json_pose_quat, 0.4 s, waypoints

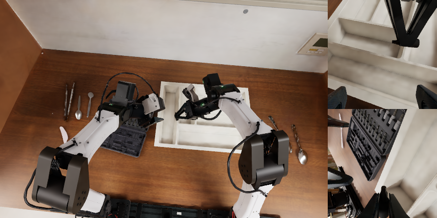R 367 -5 133, -15 76 -63, 30 -57 -76, 11. L 371 76 144, 31 -72 -63, -94 -34 -8, 68. Camera 58 35 845, 43 3 -90, 10 -99 2
{"right": {"position": [0.367, -0.005, 0.133], "rotation": [0.431, -0.886, -0.172, 0.002], "gripper": 0.011}, "left": {"position": [0.371, 0.076, 0.144], "rotation": [0.220, 0.728, -0.533, 0.372], "gripper": 0.068}}

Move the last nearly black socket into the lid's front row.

{"right": {"position": [0.371, 0.000, 0.140], "rotation": [0.463, -0.877, -0.127, 0.008], "gripper": 0.005}, "left": {"position": [0.363, 0.048, 0.151], "rotation": [0.250, 0.683, -0.561, 0.395]}}
